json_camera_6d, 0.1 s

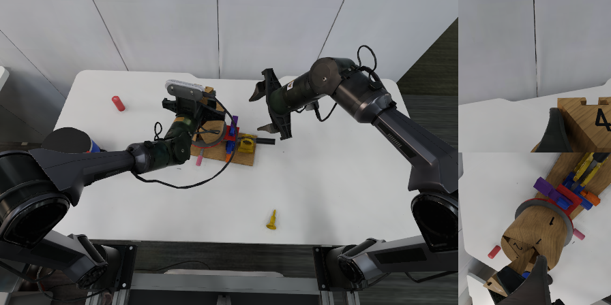R 77 -101 594, -47 14 87, 27 96 -1, 71. L -73 -162 636, 22 -73 64, 97 22 -8, 54. Camera 765, 2 -44 -90
{"right": {"position": [0.077, -0.101, 0.594], "rotation": [0.840, -0.228, 0.493, 0.269, 0.963, -0.011], "gripper": 0.071}, "left": {"position": [-0.073, -0.162, 0.636], "rotation": [0.080, -0.642, -0.762, 0.972, 0.218, -0.081], "gripper": 0.054}}

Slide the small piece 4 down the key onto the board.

{"right": {"position": [0.077, -0.101, 0.594], "rotation": [0.840, -0.228, 0.493, 0.268, 0.963, -0.010], "gripper": 0.071}, "left": {"position": [-0.075, -0.158, 0.640], "rotation": [0.084, -0.645, -0.760, 0.973, 0.219, -0.078], "gripper": 0.013}}
